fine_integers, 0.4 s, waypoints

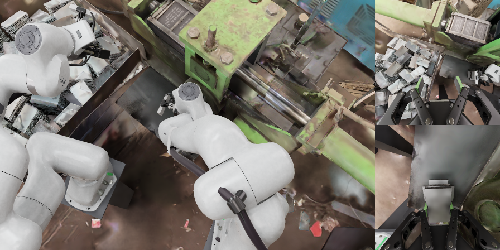R 310 19 61, -1 0 -100, 100 1 -1, 56. L 347 363 389, 47 -2 -88, 1 -100 3, 88. Camera -65 -118 1379, 27 10 -96, 36 -93 0
31017,1889,6097,-22053,-22314,88,5552,34681,36347,38900,30249,294,7602,8758

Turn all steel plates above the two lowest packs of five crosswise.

31215,1967,5736,-22105,-22354,78,1480,34680,36350,38904,30249,294,7602,8760
